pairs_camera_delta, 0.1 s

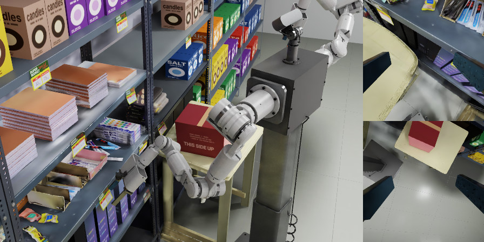R 531 -395 2279, -23 75 62, 1 -64 77, 94. L -292 316 1933, -65 73 22, -27 -49 83, 94. Base. Head 0 39. Camera 1348, 0 -86 -50

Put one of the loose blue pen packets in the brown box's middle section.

R: position x=+0 y=+0 z=+0 | L: position x=+0 y=+0 z=+0 rotation rx=+0.0 ry=-0.1 rz=+0.0 | base forward=+7 left=+0 turn_left=-1.1
